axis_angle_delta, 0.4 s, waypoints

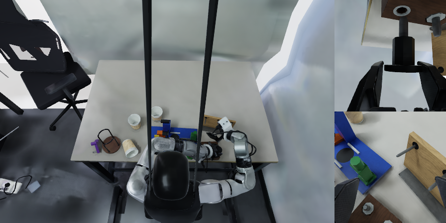R 328 -211 149, 61 55 -58, 66 -75 -2, 82. L 233 -234 102, 31 -74 -60, 92 38 0, 39. Camera -117 3 1061, 51 3 -86, 3 -100 -2

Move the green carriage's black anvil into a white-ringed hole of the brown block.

right position: 0.0 0.0 0.0; rotation: 0.58 -0.51 0.64 0.1
left position: -0.1 -0.2 -0.5; rotation: 0.32 -0.69 0.65 0.2; gripper: 2.7
